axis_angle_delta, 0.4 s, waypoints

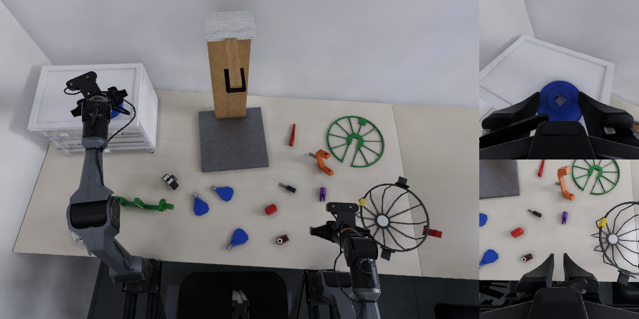R 162 -294 176, 40 -2 -92, 2 -100 3, 16. L 497 448 280, 60 38 -70, 53 -85 -1, 68. Camera -6 -3 1088, 37 0 -93, 6 -100 2

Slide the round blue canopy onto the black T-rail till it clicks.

right position: 0.0 0.0 0.0; gripper: 1.5
left position: 0.1 -0.1 0.1; rotation: -0.32 -0.89 -0.31 0.4; gripper: 2.6
